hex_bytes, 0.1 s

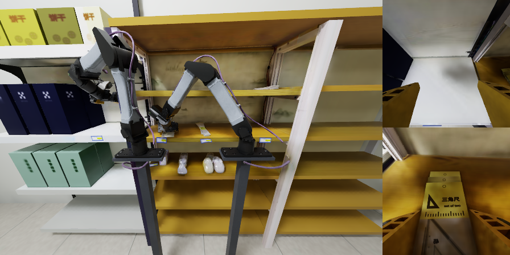R -156 251 737, -6 58 81, 100 -1 8, 75. L -505 55 724, 1 56 83, 100 -1 0, 93. Camera 264, -1 31 95, 100 2 0

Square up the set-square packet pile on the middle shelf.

7C37FF7AA80080080000F800800800800800800000
